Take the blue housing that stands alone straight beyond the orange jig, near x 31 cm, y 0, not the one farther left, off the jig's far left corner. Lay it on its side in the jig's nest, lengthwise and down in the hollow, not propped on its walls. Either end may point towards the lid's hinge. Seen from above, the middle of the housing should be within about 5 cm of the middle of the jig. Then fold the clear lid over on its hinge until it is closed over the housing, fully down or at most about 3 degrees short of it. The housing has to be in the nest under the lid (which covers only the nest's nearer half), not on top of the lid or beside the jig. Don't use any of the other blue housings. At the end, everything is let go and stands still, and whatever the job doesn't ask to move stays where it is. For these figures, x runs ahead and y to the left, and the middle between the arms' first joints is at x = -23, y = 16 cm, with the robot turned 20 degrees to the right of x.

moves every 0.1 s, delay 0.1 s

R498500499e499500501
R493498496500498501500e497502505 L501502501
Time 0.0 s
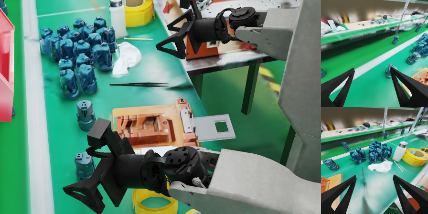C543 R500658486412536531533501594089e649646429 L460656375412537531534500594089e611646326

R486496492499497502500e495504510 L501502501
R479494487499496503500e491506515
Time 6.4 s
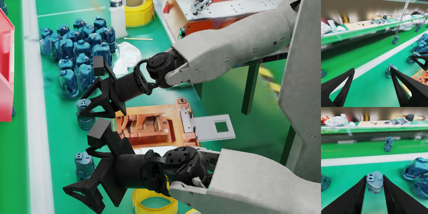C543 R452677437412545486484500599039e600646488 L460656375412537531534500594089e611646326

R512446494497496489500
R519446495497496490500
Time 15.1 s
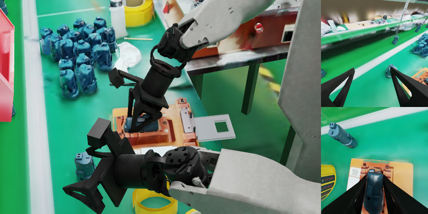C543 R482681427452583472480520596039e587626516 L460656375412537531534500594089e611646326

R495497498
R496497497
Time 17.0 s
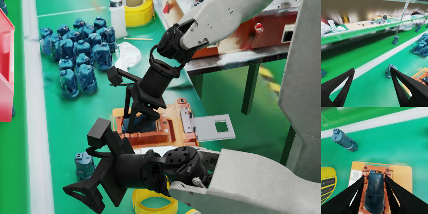C543 R479677427444579475480517597049e587626516 L460656375412537531534500594089e611646326

R504478497502501513511
R504489498501500507507
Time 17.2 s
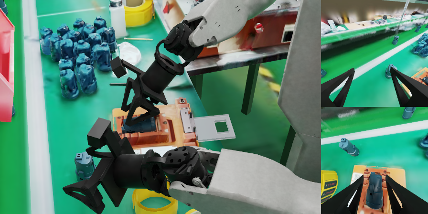C543 R479672427436573476480514597059e589625517 L460656375412537531534500594089e611646326

R505498498
R503502499
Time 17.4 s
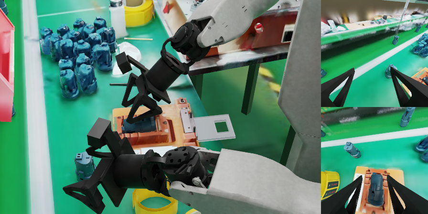C543 R480671426434572476479513597059e590625518 L460656375412537531534500594089e611646326

R502501499
R502501499
R502501499
R502501499
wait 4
R500500499e500500500
R500499499499500501500e502501499
R499498498498499502500e505503498
R500498497498499502500e507504497
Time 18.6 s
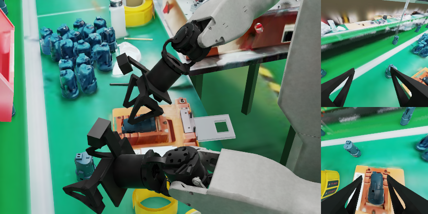C543 R480671426435571475478514597059e591625517 L460656375412537531534500594089e611646326

R500496497498499503500e509505496
R500495496497498504500e511506495
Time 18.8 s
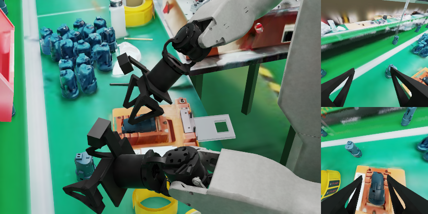C543 R480671426434570474478515596059e593626517 L460656375412537531534500594089e611646326

R501494495496498504500e514507494
R502495495496498504500e516508493
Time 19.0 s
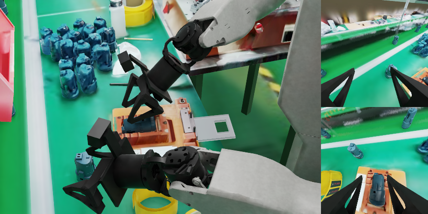C543 R480669425432567471476517596059e595627516 L460656375412537531534500594089e611646326

R503495495495497504500e517508493
R504495496495497505500e519508493
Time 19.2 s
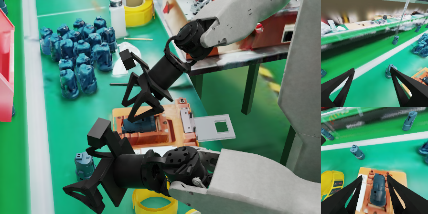C543 R480668424431564467473519594059e598629515 L460656375412537531534500594089e611646326

R505495498496498505500e520508492
R506495498497497505500e522508491
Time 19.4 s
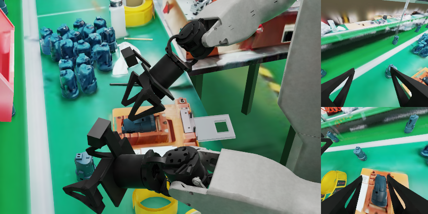C543 R480666424429561464471521593059e602630513 L460656375412537531534500594089e611646326

R507496499497497505500e523507491
R508497500497497505500e524506491
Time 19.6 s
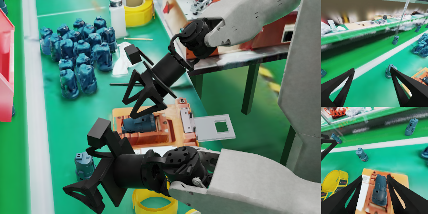C543 R481665425428557462468522592059e607632512 L460656375412537531534500594089e611646326

R510497501497496505500e525506491
R511498502497496504500e525505490
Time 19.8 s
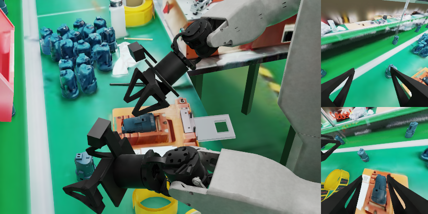C543 R482664425427554458465523591059e611633511 L460656375412537531534500594089e611646326

R512499503498497504500e525504490
R513500503499497504500e525504490
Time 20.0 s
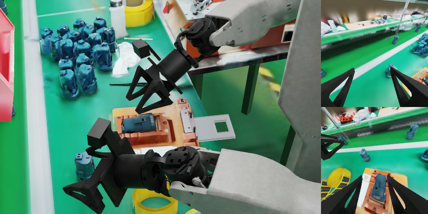C543 R484663427426551456462523590059e616633509 L460656375412537531534500594089e611646326

R515500504500496504500e525503490
R515501505500496503500e525502491
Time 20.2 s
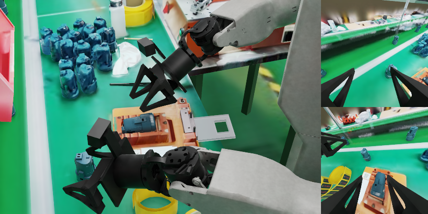C543 R486663428426549454459522588059e621634507 L460656375412537531534500594089e611646326

R515503505500496502500e524501491
R515503505500496502500e522500492
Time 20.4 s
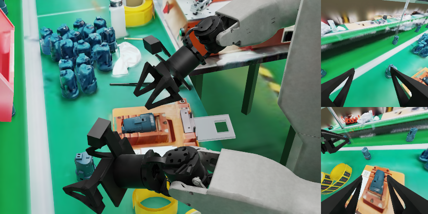C543 R489663429427548451456521587059e626634506 L460656375412537531534500594089e611646326

R515503506501497502500e522499492
R515504506501497502500e521499493
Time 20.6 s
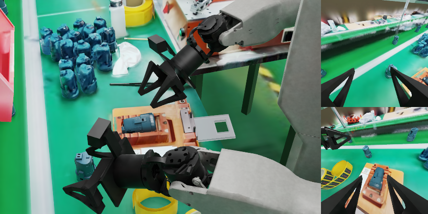C543 R492664431427547450454519586059e630634505 L460656375412537531534500594089e611646326

R515504504501497502500e519498493
R514504505502497501500e517498494
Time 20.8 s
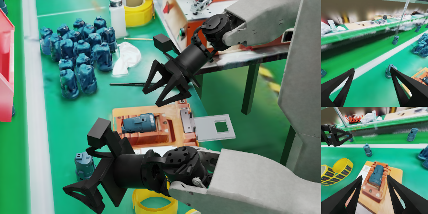C543 R494664433427546449451518585059e633633504 L460656375412537531534500594089e611646326

R513503504502497500500e515498494
R510502504e512498495
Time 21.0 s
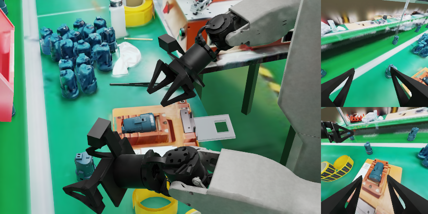C543 R497665434428547448449517585059e636633503 L460656375412537531534500594089e611646326

R508503503501498501500e510499496
R507502501e507499497
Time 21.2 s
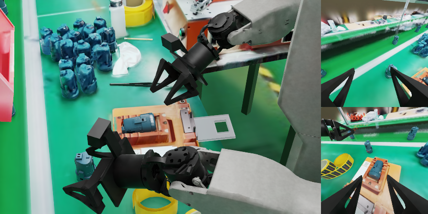C543 R499666435429547447448516584059e638632502 L460656375412537531534500594089e611646326

R504501501e504499498
Re501500499
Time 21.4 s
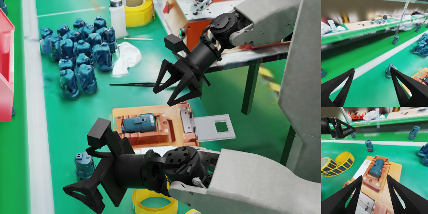C543 R500666435430547447448516584059e639632502 L460656375412537531534500594089e611646326

R499498501
R498497500
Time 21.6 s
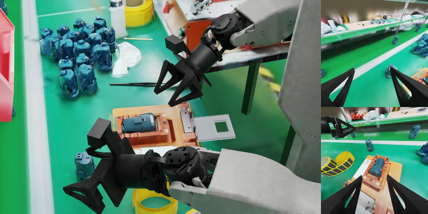C543 R500666435429547447448516584059e640632502 L460656375412537531534500594089e611646326

R498498500
hold
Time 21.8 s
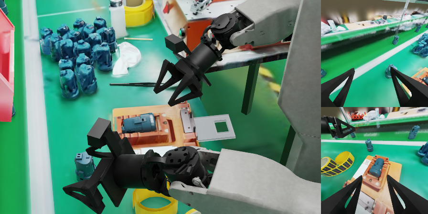C543 R500666435429547447448516584059e640632502 L460656375412537531534500594089e611646326

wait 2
R514500505504497504500
R529501510508493507500
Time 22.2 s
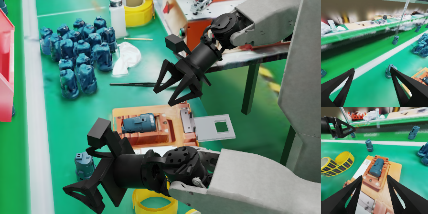C543 R500665435428545447447513584059e641630504 L460656375412537531534500594089e611646326

R533505510508493505500
R534508512509494505500
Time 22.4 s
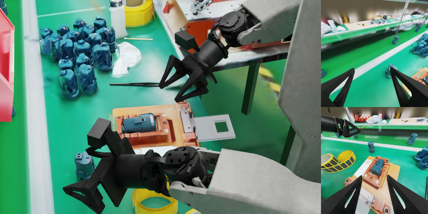C543 R507665437429545445441505581059e645625508 L460656375412537531534500594089e611646326

R534504512509493508500
R532503508507494506500
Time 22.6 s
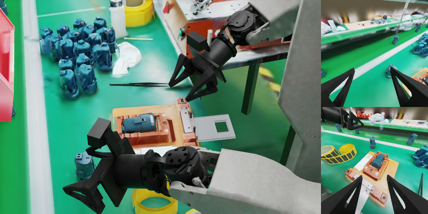C543 R512665439428542445438496578059e649619513 L460656375412537531534500594089e611646326

R534508511509493505500
R534506512510492508500
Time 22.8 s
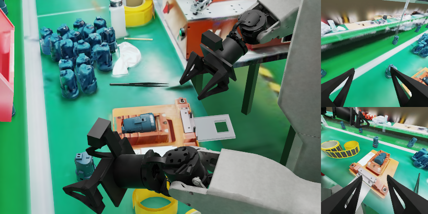C543 R518666442429542444435490575059e652612517 L460656375412537531534500594089e611646326

R527505509507494506500
R530511507508494505500
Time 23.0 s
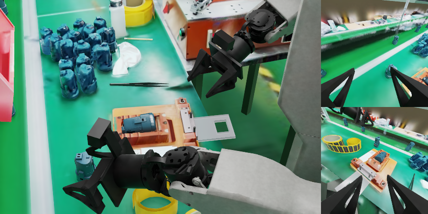C543 R524667444430542442431482571059e654607520 L460656375412537531534500594089e611646326

R529511508511492509500
R530515506512491510500
